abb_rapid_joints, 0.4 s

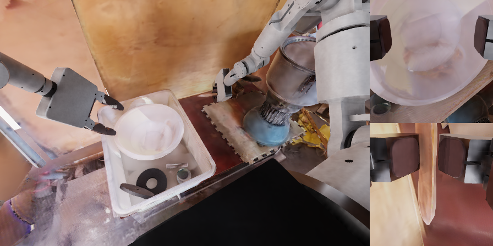R joints -138 -69 -109 96 -27 -7 113, 729 -629 204, 57 -25 -78, -71 33 -62, 16. L joints -150 -97 139 -89 -44 99 -115, 616 9 383, 25 -39 -88, 64 -61 46, 101. Torso joints 13. Base. Head -29 48. Camera 54 -29 897, 58 -32 -75, -48 -88 0
T_ROB_R: MoveAbsJ [-138.1,-69.0,-108.8,96.3,-27.5,-7.2,113.2], vmax, fine, tool0;
T_ROB_R: g_MoveTo 16.0;
T_ROB_L: MoveAbsJ [-150.3,-96.6,139.4,-89.0,-44.5,99.3,-114.9], vmax, fine, tool0;
T_ROB_L: g_MoveTo 101.3;
Set_torso [12.6];
Set_base [0.0,0.0,0.0];
Set_head [-28.9,48.1];

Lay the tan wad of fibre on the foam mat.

T_ROB_R: MoveAbsJ [-146.0,-69.2,-114.1,97.5,-25.6,-19.7,116.3], vmax, fine, tool0;
T_ROB_R: g_MoveTo 15.5;
Set_head [-28.8,48.1];
